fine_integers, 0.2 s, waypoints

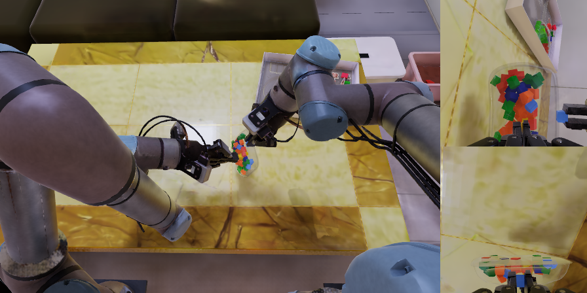R 411 -45 150, -9 39 -92, -98 -21 0, 11. L 385 1 106, 21 -84 -50, 12 -49 86, 4. Camera 1 -1 857, 49 5 -87, 2 -100 -4
41067,-4537,15043,-22203,17866,4688,1095,38456,69,10570,20883,2509,1464,354

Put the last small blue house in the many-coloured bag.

41063,-4516,14979,-22202,17854,4689,269,38473,78,10580,20881,2506,1465,0
